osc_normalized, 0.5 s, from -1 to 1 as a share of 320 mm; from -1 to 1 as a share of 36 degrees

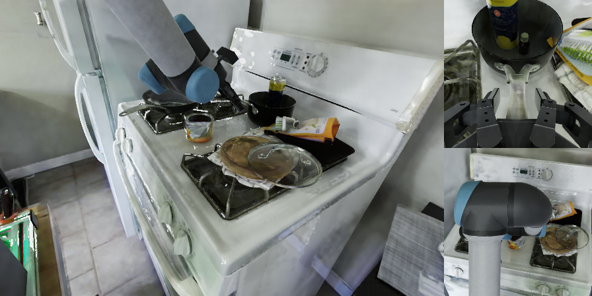R 687 191 84, 63 -14 -76, -21 -98 0, 47. Camera 256 -346 350, 49 68 -54, 83 -55 5

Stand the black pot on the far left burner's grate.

[-0.001, 0.000, 0.001, 0.001, 0.008, 0.007, 0.82]
